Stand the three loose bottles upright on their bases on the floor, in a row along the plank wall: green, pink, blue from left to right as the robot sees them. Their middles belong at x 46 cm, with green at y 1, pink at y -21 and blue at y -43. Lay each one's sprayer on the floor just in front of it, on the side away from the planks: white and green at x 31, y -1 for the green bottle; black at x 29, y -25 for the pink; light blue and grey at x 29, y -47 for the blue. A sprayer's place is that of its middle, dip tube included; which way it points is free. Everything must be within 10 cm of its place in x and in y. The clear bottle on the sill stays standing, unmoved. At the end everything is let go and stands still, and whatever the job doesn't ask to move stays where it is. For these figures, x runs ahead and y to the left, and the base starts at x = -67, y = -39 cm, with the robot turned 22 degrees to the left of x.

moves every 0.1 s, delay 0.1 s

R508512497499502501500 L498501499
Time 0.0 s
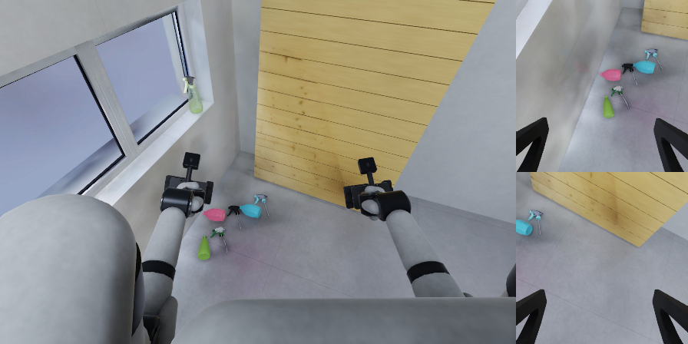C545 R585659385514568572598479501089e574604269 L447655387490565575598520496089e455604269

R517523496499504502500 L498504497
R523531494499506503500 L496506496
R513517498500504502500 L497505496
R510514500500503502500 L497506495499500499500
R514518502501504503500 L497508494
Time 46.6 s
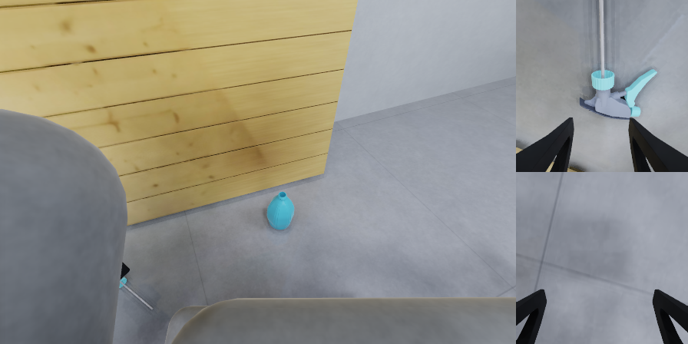C546 R685671299522596517562500422089e607577270 L403664320497600501443499418046e412545267

Re500494507 L501508496
Re500494507 L504507497
Re500494507 L504506497
Re500494507 L504506496
Re500494507 L504506496
Re500494507 L503506497
Re500494507 L503506496
Re500494507 L503506496
Re500494507 L503506496
Re500494507 L503506496
Re500494507 L504506496
Re500494507 L503507496
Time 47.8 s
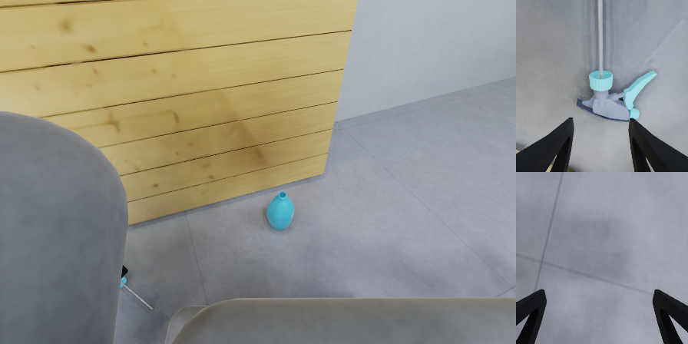C546 R685671299522596517562500422089e607577270 L402665319499600501445500417046e412546267

Re500494507 L502505497
Re500494507 L503504498
Re500494507 L502504499
Re500494507 L502504498
Re500494507 L503504499
Re500494507 L502504499
Re500494507 L502504499
Re500494507 L503504498
Re500494507 L502504498
Re500494507 L502504499
Re500494507 L502504498
L505519498
L507534498500501500500
Re500494507 L509531496
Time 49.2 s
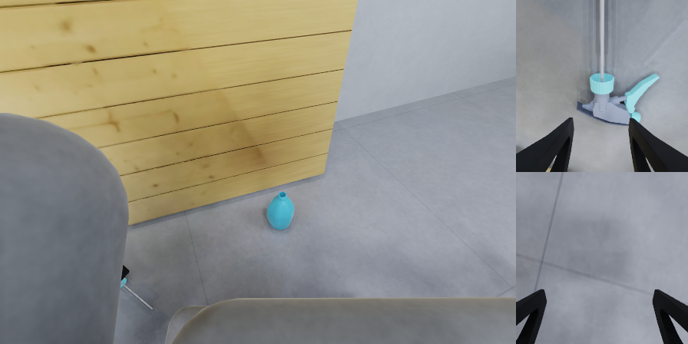C546 R685671299522596517562500422089e607577270 L403668319499600502445501417046e413549268

Re500494507 L510530494
Re500494507 L503531499
Re500494507 L499528497
Re500494507 L506523495
Re500494507 L506517497
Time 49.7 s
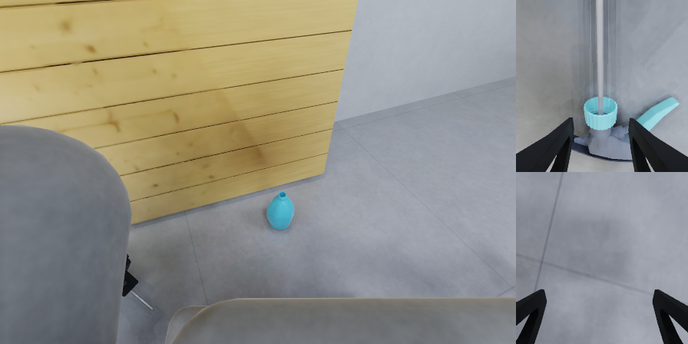C546 R685671299522596517562500422089e607577270 L404680319499600501445500417046e416559271

Re500494507 L503513499
Re500494507 L502510497499501500494
Re500494507 L503507496499501499494
Re500494507 L502505497500501499488
Re500494507 L501504497500501500488
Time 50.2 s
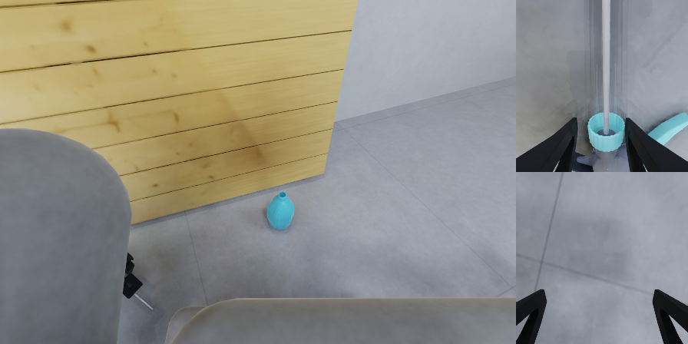C546 R685671299522596517562500422089e607577270 L405683319500600501444501417038e417563272

Re500494507 L500504497500500500488
Re500494507 L501504497499500500488
Re500494507 L501505497499500500488
Re500494507 L501504497500500500494
Re500494507 L501504497500500500494
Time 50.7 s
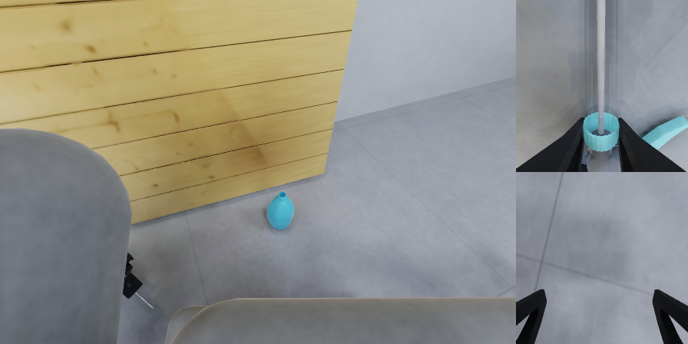C546 R685671299522596517562500422089e607577270 L405683319500600501444501417027e417562272

Re500494507 L500491496499500500494
Re500494507 L501477497499501500504
Re500494507 L497468497
Re500494507 L489461507502499503500
Re500494507 L491474508502499503500
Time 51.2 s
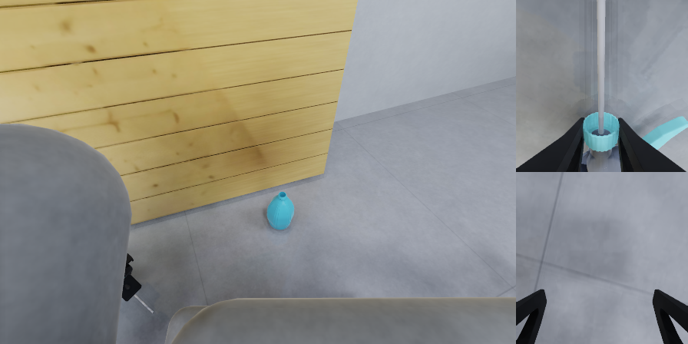C546 R685671299522596517562500422089e607577270 L408676316503600499442501418027e414556269

Re500494507 L495491503
Re500494507 L496501499
Re500494507 L499502500
Re500494507 L499502501
Re500494507 L499502501
Re500494507 L499502501
Re500494507 L499502501
Re500494507 L499502501
Re500494507
Re500494507
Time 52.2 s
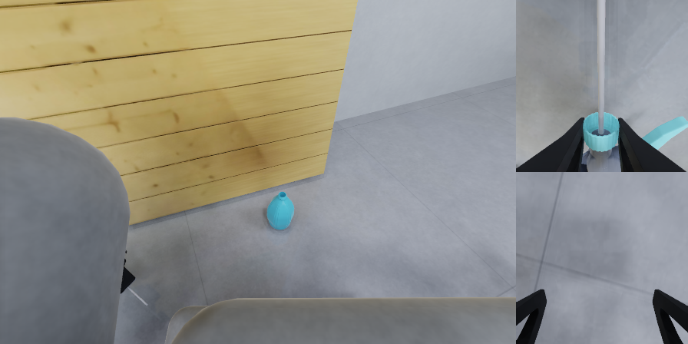C546 R685671299522596517562500422089e607577270 L406671318501600500443500418027e413551268

Re500494507
Re500494507
L514501505502498500500
L528501509504496500500
Re500494507 L541499513504497499500
Re500494507 L527498512503498499500
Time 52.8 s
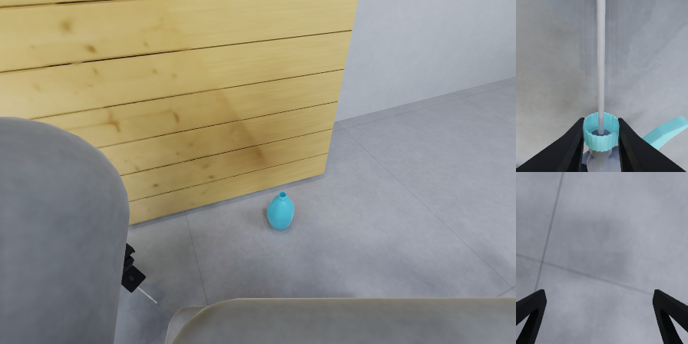C546 R685671299522596517562500422089e607577270 L412672319499600503446502416027e413550268

Re500494507 L524498513503497500500
Re500494507 L529499512504496500500
Re500494507 L539499512504496499500
Re500494507 L530500510503497499500
Re500494507 L528499510502497499500
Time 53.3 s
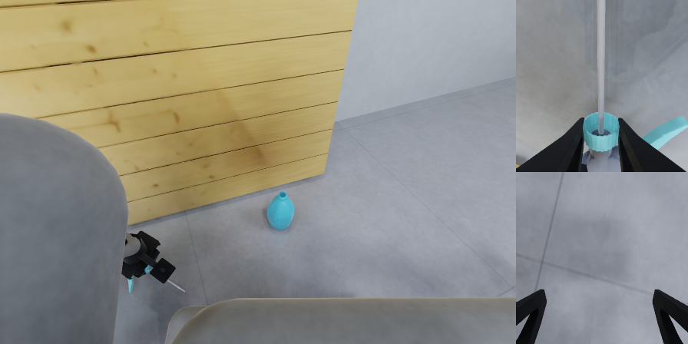C546 R685671299522596517562500422089e607577270 L426671324499600508451507413027e414551269

Re500494507 L531499510503496500500
Re500494507 L538500511503495499500
Re500494507 L532500509502497498500
Re500494507 L530501508502497499500
Re500494507 L533501507502495500500
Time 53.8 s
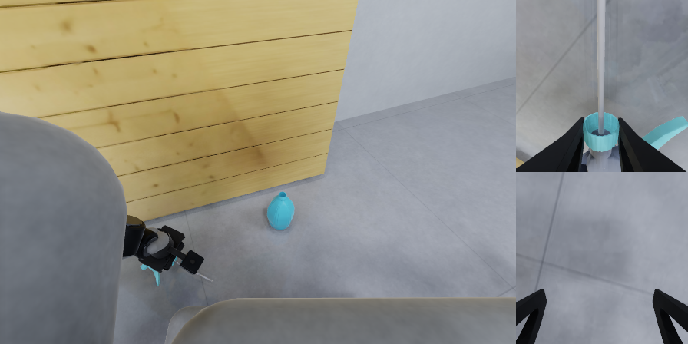C546 R685671298522596517562500422089e607577270 L440671329498599512457510410027e416555271

Re500494507 L539502507501494499500
Re500494507 L535502505501497497500
Re500494507 L532502503501497498500
Re500494507 L532503503500495499500
Re500494507 L538504502500494499500
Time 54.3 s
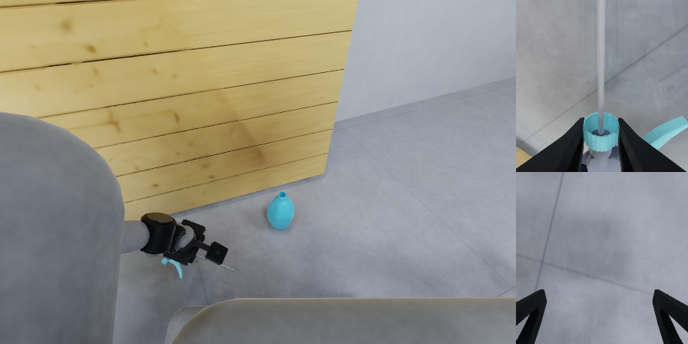C546 R685671299522596517562500422089e607577270 L453670334496599516465513407027e419559275

Re500494507 L536504501500497497500
Re500494507 L535505499499497497500
Re500494507 L534506499499494498500
Re500494507 L539506499499493498500
Re500494507 L534505498499496498500
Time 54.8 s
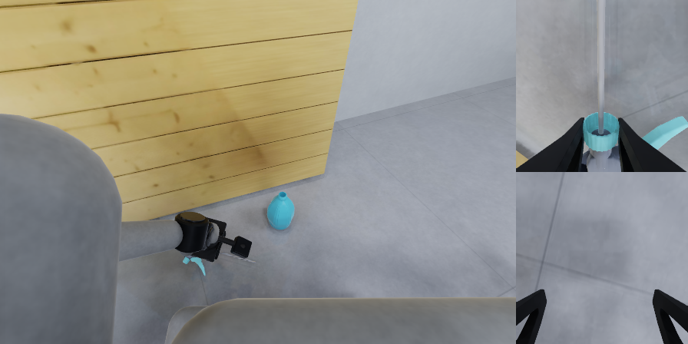C546 R685671299522596517562500422089e607577270 L469671336495599516474515405027e425566279

Re500494507 L533504499499496498500
Re500494507 L535504500499494498500
Re500494507 L539506499498494498500
Re500494507 L533504499499496498500
Re500494507 L531504500499496498500
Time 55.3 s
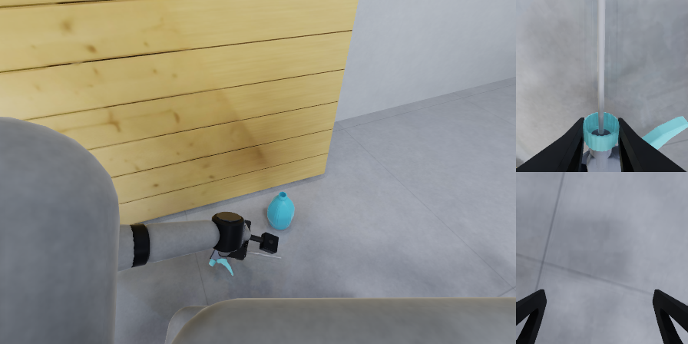C546 R685671298522596517562500422089e607577270 L486672337497599515483514402027e434574283

Re500494507 L533504500498494499500
Re500494507 L538505499498493499500
Re500494507 L535503499499496497500
Re500494507 L533503499498496497500
Re500494507 L531505498497494499500
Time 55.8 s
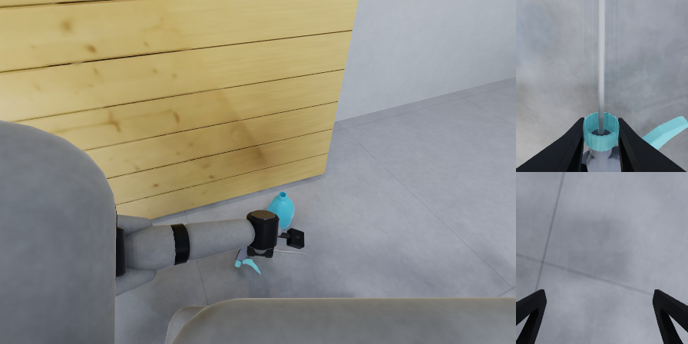C546 R685671298522596517562500422089e607577270 L501672337498599512491512401027e445581287

Re500494507 L537506497497493499500
Re500494507 L535503497498496497500
Re500494507 L534502498498496497500
Re500494507 L533504498497493499500
Re500494507 L537507496496492499500
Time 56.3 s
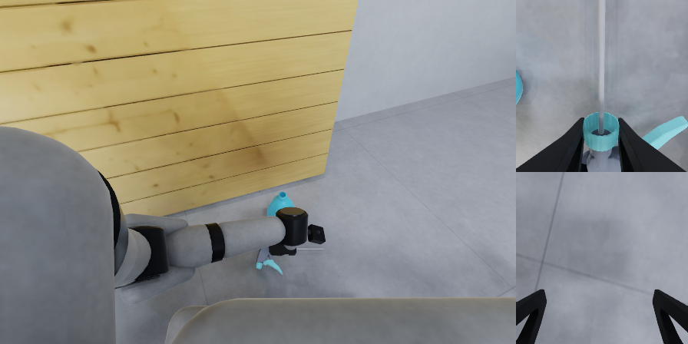C546 R685671299522596517562500422089e607577270 L514674338497600508502508400027e457586289

Re500494507 L535503496498496497500
Re500494507 L534503496498496497500
Re500494507 L533507496496494498500
Re500494507 L533509495496494498500
Re500494507 L529512495497497498500
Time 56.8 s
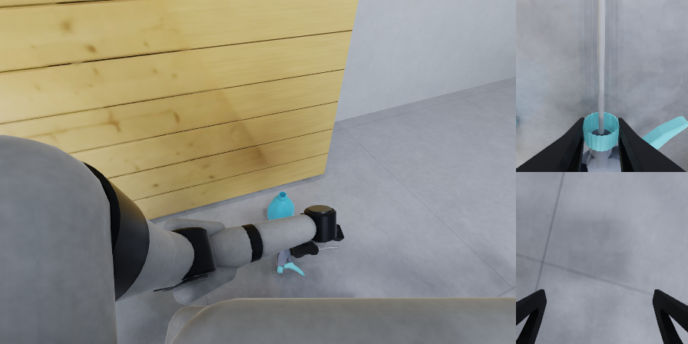C546 R685671298522596517562500422089e607577270 L529676337498600502512503401027e472589290

Re500494507 L518518497
Re500494507 L507519498
Re500494507 L502516496
Re500494507 L502509498500500499520
Re500494507 L504504500501500498520
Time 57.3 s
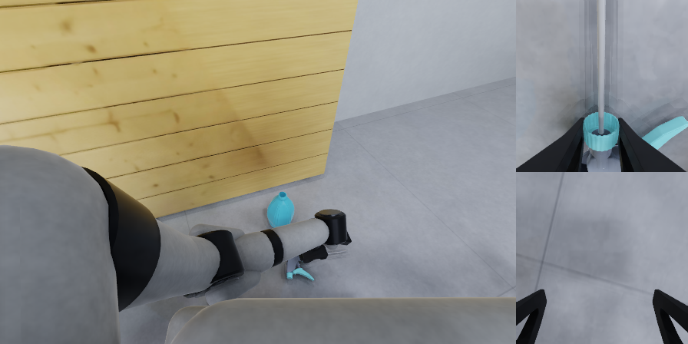C546 R685671298522596517562500422089e607577270 L534682336498600500515500401030e481590289

Re500494507 L505502500501500498514
Re500494507 L503503499
Re500494507 L502503499
Re500494507 L501503499
Re500494507 L502503499
Re500494507 L502488499
Re500494507 L502473499
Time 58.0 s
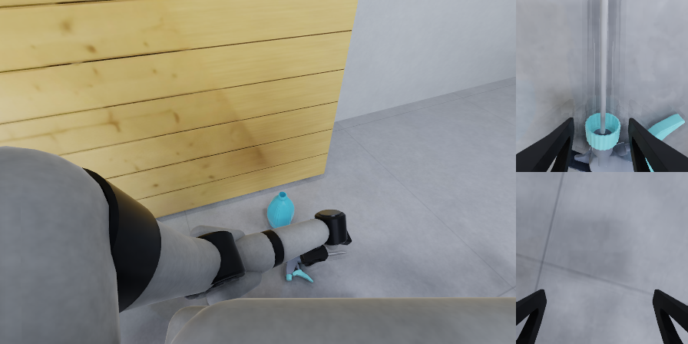C546 R685671298522596517562500422089e607577270 L535682336499600500515501401046e481590289

Re500494507 L501465499
Re500494507 L496463506
Re500494507 L495479504
Re500494507 L497494502
Re500494507 L496502500
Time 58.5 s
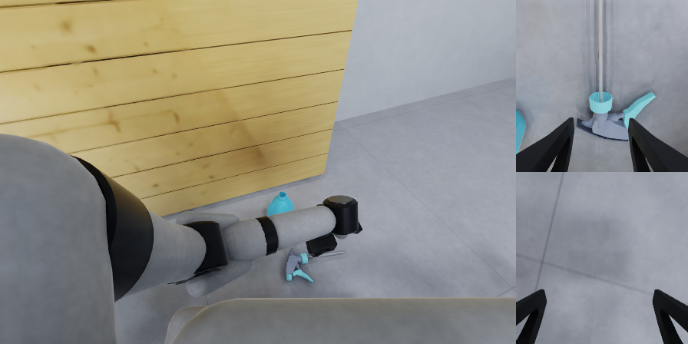C546 R685671298522596517562500422089e607577270 L537667336501600501514501401046e476587292

Re500494507 L496502500
Re500494507 L498502500
Re500494507 L498502500
Re500494507
Re500494507
Re500494507
Re500494507
Re500494507
Re500494507
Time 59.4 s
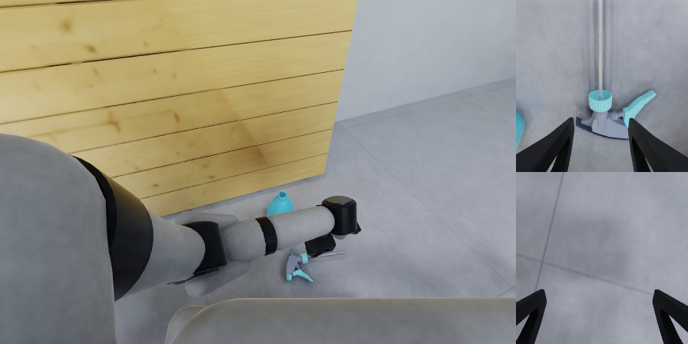C546 R685671298522596517562500422089e607577270 L536668335501600501515501401046e475587292

Re500494507
Re500494507
Re500494507
L486496499499500500500
L472492498498500501500
Re500494507 L460490499
Re500494507 L470494500
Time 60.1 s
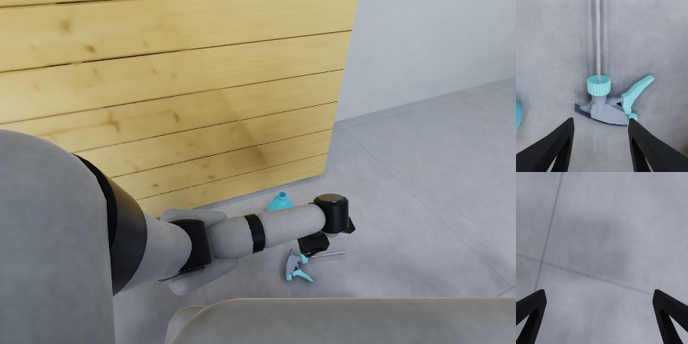C546 R685671298522596517562500422089e607577270 L530665335500600499514499401046e469586292

Re500494507 L472494497498500501500
Re500494507 L469493495497500501500
Re500494507 L464488498
Re500494507 L470494500499499501500
Re500494507 L471495497498499501540
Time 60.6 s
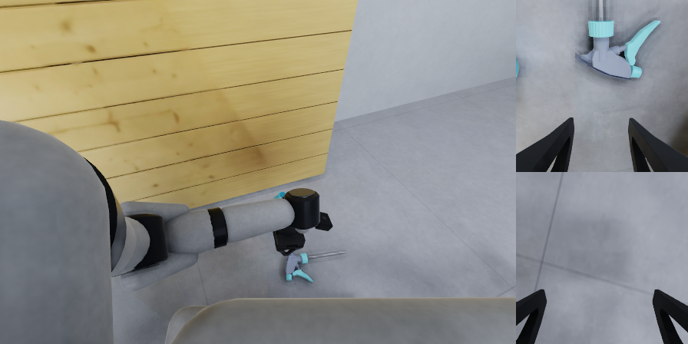C546 R685671299522596517562500422089e607577270 L514661333499600497514497401046e454581292

Re500494507 L470493496498500501540
Re500494507 L465490497498500500529
Re500494507 L472495499499499501510
Re500494507 L473496497499500500500
Re500494507 L472493495499500500500e476484494
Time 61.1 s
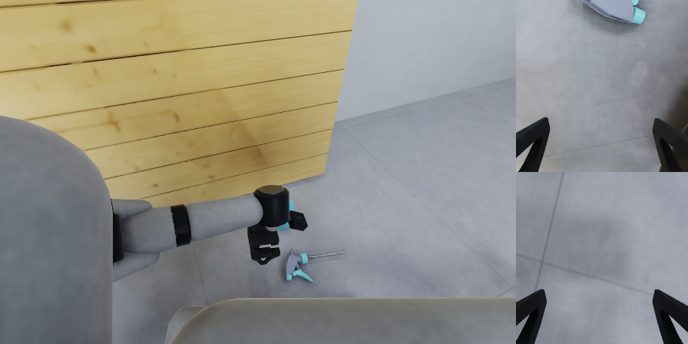C546 R685671299522596517562500422089e607577270 L500658331497600493516493401087e442576289

Re500494507 L465491494498500500500e472480492
Re500494507 L470495501
Re500494507 L474496497
Re500494507 L473495493499500499500
Re500494507 L466494492
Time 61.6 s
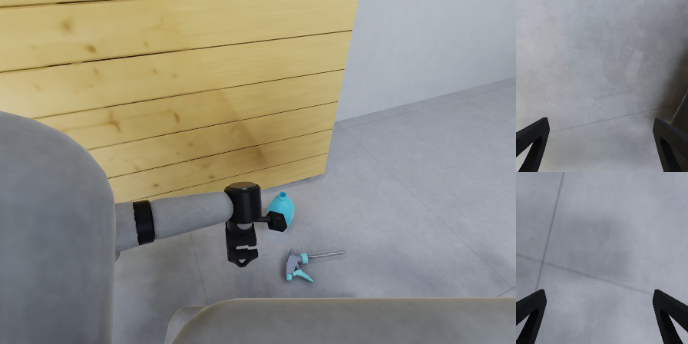C546 R685671298522596517562500422089e607577270 L487654327497599490515491402088e432569285

Re500494507 L471498495499499501500
Re500494507 L473499492
Re500494507 L474497490498501499500
Re500494507 L465495489
Re500494507 L471499493
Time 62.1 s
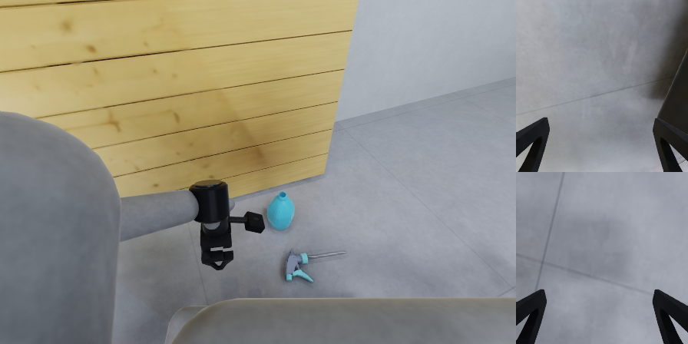C546 R685671298522596517562500422089e607577270 L472651324497599488515489402088e422561278

Re500494507 L475498492499499500500
Re500494507 L475499488
Re500494507 L466499485499500500500
Re500494507 L473502488
Re500494507 L475502487498499500500
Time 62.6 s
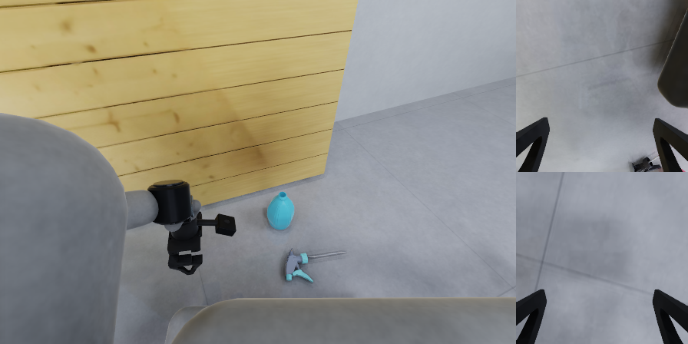C546 R685671299522596517562500422089e607577270 L456648319495599487517488402088e414552270

Re500494507 L476500486
Re500494507 L467499483
Re500494507 L473501486
Re500494507 L476501486499499500500
Re500494507 L476501485
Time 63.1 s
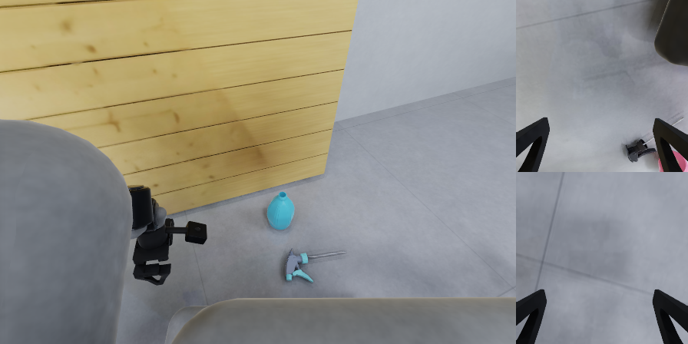C546 R685671299522596517562500422089e607577270 L443646314495599485518486403088e410543263

Re500494507 L469501481498500499500
Re500494507 L474502486
Re500494507 L476502486499499500500
Re500494507 L474502483
Re500494507 L468502478499498500500
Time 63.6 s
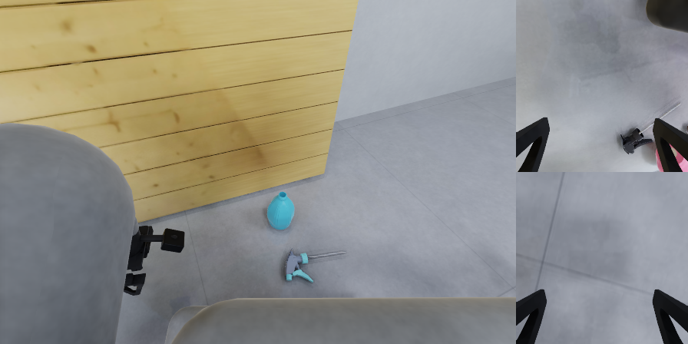C546 R685671298522596517562500422089e607577270 L432645307497599484518485403088e408535257

Re500494507 L474502483
Re500494507 L478504481
Re500494507 L476504479
Re500494507 L470504474499499499500
Re500494507 L475504480
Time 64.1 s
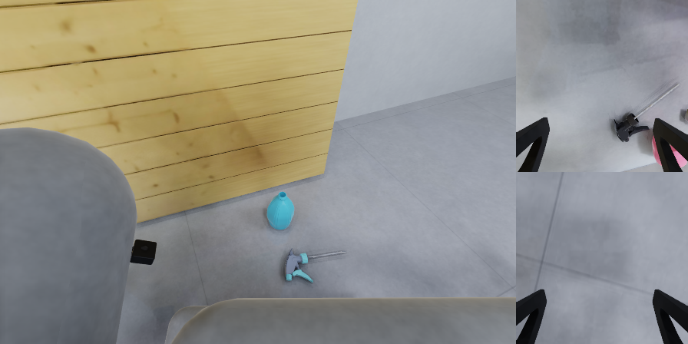C546 R685671299522596517562500422089e607577270 L418644300497599484520485403088e409527252

Re500494507 L478504480499498500500
Re500494507 L478505477
Re500494507 L474506472499498499500
Re500494507 L477504478
Re500494507 L480505479500498499500
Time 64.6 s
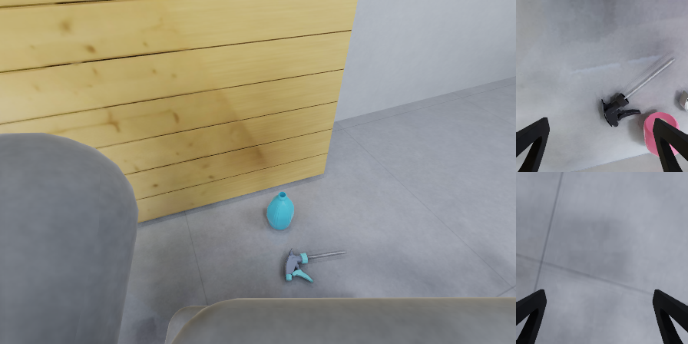C546 R685671299522596517562500422089e607577270 L405644290497599484523485404088e410521248

Re500494507 L480506476500498498500
Re500494507 L473507469499497499500
Re500494507 L480505477
Re500494507 L483506478500498500500
Re500494507 L482508475501498499500
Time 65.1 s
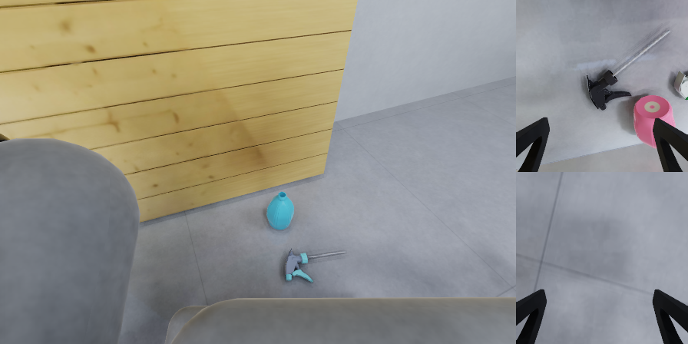C546 R685671299522596517562500422089e607577270 L394644281498599485527486405088e410518247

Re500494507 L476510467500496499500
Re500494507 L481507475500497500500
Re500494507 L485507477500497500500
Re500494507 L485509474501497500500
Re500494507 L478511466501496500500
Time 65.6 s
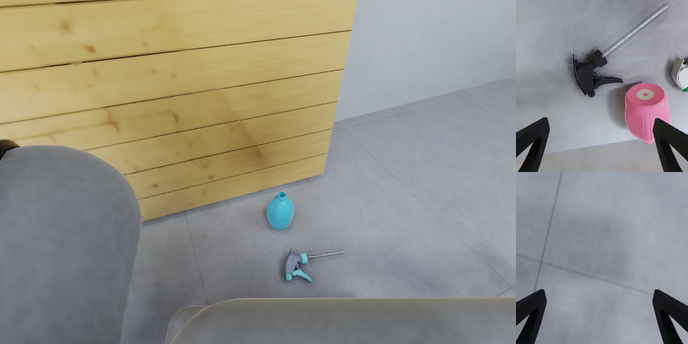C546 R685671298522596517562500422089e607577270 L384646271498599487532488406088e411518246

Re500494507 L487510474
Re500494507 L488510476500497500500
Re500494507 L487512474501495500500
Re500494507 L482514465501494501500
Re500494507 L490512474500497500500
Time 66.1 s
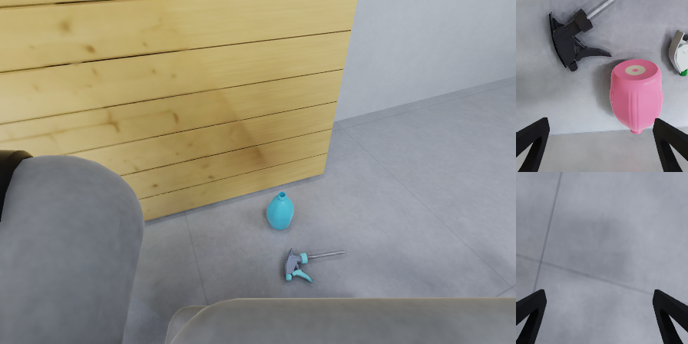C546 R685671299522596517562500422089e607577270 L373649258497599490539492408088e410522247

Re500494507 L493514476501497500500
Re500494507 L490517475502495501500
Re500494507 L486519467501494502500
Re500494507 L493515473500496501500
Re500494507 L497515480501497500500
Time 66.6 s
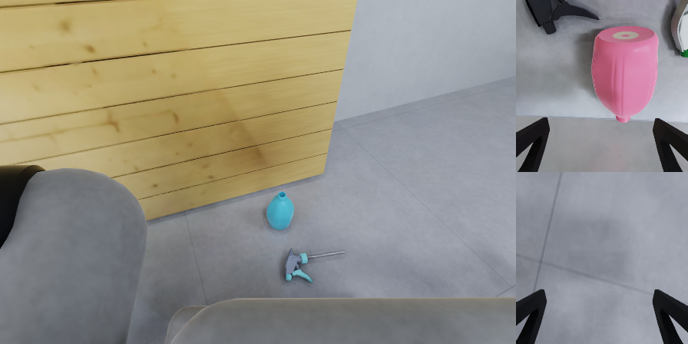C546 R685671299522596517562500422089e607577270 L365653245493599492547496412088e408528248

Re500494507 L497514483502497500500
Re500494507 L496514481501497501500
Re500494507 L498512483
Re500494507 L500511487500498500500
Re500494507 L500510489
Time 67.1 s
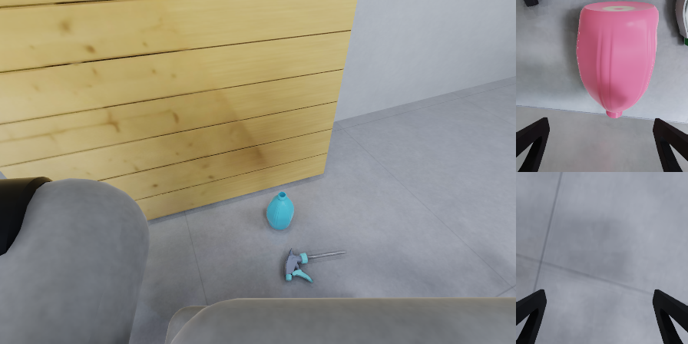C546 R685671299522596517562500422089e607577270 L361657239490599494551500414088e408535249

Re500494507 L501509491
Re500494507 L501508491500499500500
Re500494507 L501508491
Re500494507 L500508491501499500500
Re500494507 L502507492
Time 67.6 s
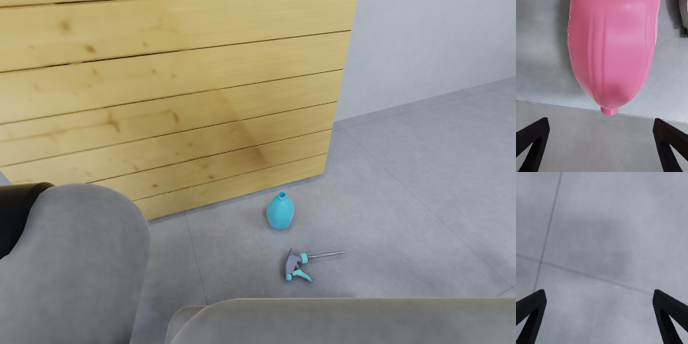C546 R685671299522596517562500422089e607577270 L360659236489599494553501415088e407538249

Re500494507 L504506495
Re500494507 L504505498
Re500494507 L504505498
Re500494507 L504505497
Re500494507 L504505497
Re500494507 L504505497
Re500494507 L504504497
Re500494507 L503504498
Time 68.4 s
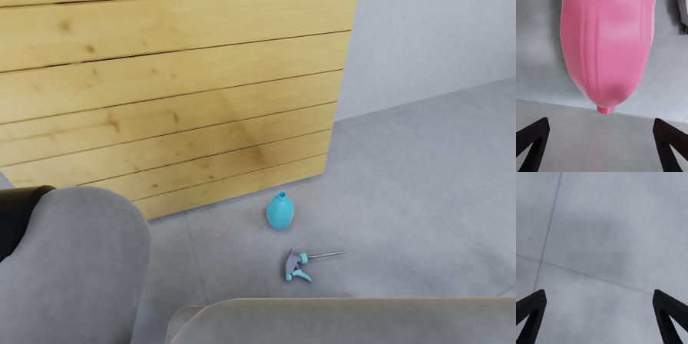C546 R685671299522596517562500422089e607577270 L360660234489599494553501415088e407539249

Re500494507 L502503500
Re500494507 L502502499
Re500494507 L501502500
Re500494507 L501502500
Re500494507 L501502500
Re500494507 L501502499
Re500494507 L502502499
Re500494507 L501502499
Re500494507 L501502500
Re500494507 L501502500
L501517498500499499500
L502532496500498499500
Re500494507 L506528496
Re500494507 L508527496
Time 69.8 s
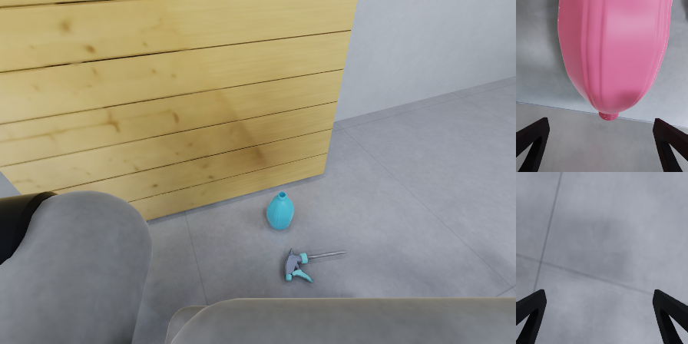C546 R685671299522596517562500422089e607577270 L359666234488599494554502416088e407546249

Re500494507 L501528498
Re500494507 L498524497
Re500494507 L506519494
Re500494507 L507515495
Re500494507 L501512497
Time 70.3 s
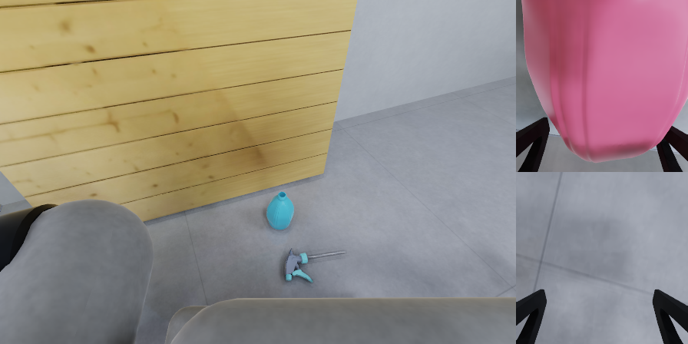C546 R685671299522596517562500422089e607577270 L359676233489599495555502417088e408556248

Re500494507 L501507498499500500494
Re500494507 L503504497499500499494
Re500494507 L503503498499500499488
Re500494507 L501502498499500500488
Re500494507 L501502498499500500488
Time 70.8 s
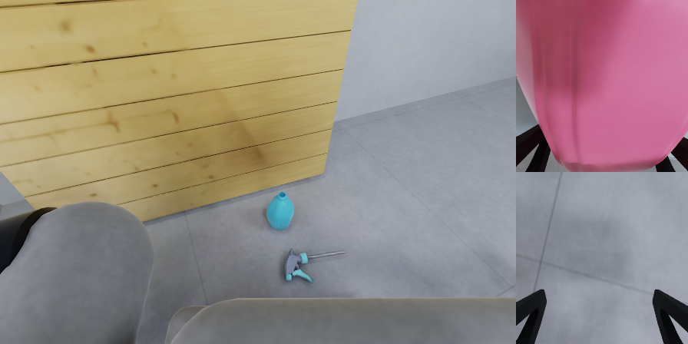C546 R685671299522596517562500422089e607577270 L359678234489599495555502417075e408558248

Re500494507 L501502499499501500488
Re500494507 L501502499499501499488
Re500494507 L501502499499500500488
Re500494507 L502502498499500500494
Re500494507 L501502499500500500494
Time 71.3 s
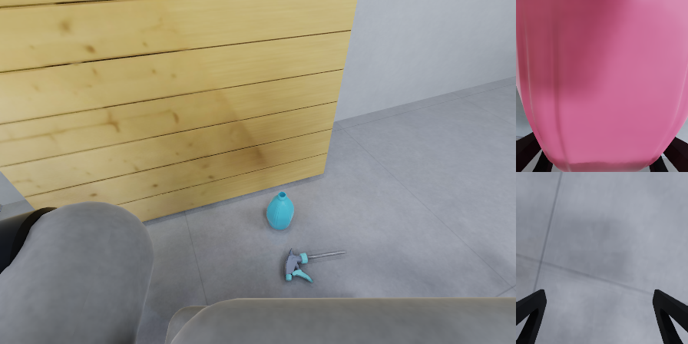C546 R685671299522596517562500422089e607577270 L359678233490599495555502417069e408557248

Re500494507 L501488499500501500494
Re500494507 L501474499499501499504
Re500494507 L498465500
Re500494507 L487459509501500503500
Re500494507 L490474508501500503500
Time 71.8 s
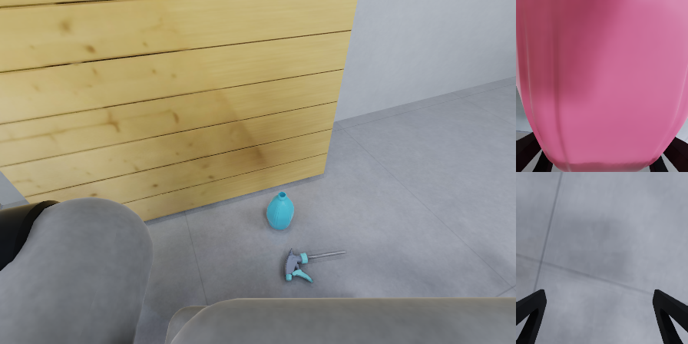C546 R685671299522596517562500422089e607577270 L362670231493599493555498416069e407550248

Re500494507 L495491504
Re500494507 L499501504
Re500494507 L500501504
Re500494507 L499501504
Re500494507 L499501503
Re500494507 L499501503
Re500494507 L499501504
Re500494507 L499501504
Re500494507 L499501503
Re500494507 L499501503
Re500494507 L499501503
Re500494507 L499501504
L505501515501507498500
L512501526501515495500
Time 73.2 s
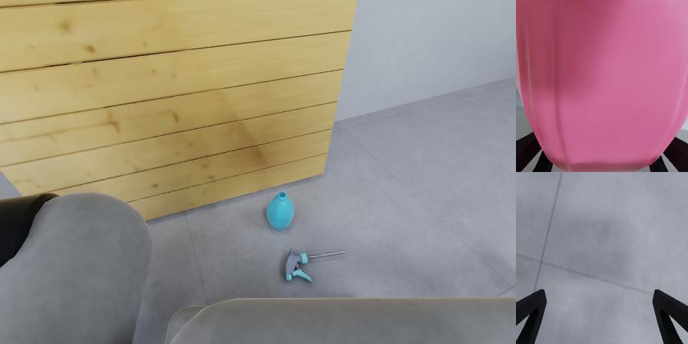C546 R685671299522596517562500422089e607577270 L360664232491599493554499416069e407544249

Re500494507 L516501533502519494500
Re500494507 L514501536502519494500
Re500494507 L515501536502519494500
Re500494507 L515502536502519495500
Re500494507 L516502534502519495500
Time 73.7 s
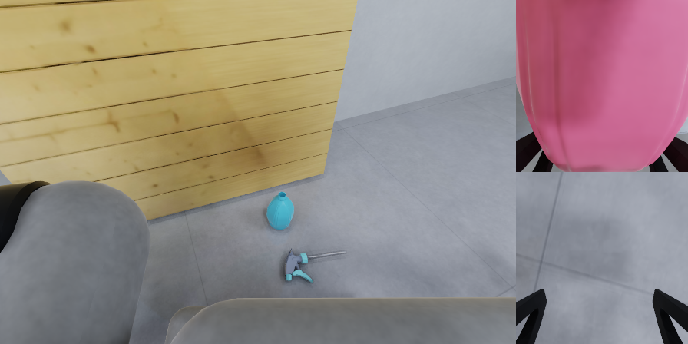C546 R685671299522596517562500422089e607577270 L366665245497600496525497403069e407542250

Re500494507 L516502534502519495500
Re500494507 L515502534502519496500
Re500494507 L515502533502520497500
Re500494507 L515503533503520497500
Re500494507 L515502534503520497500
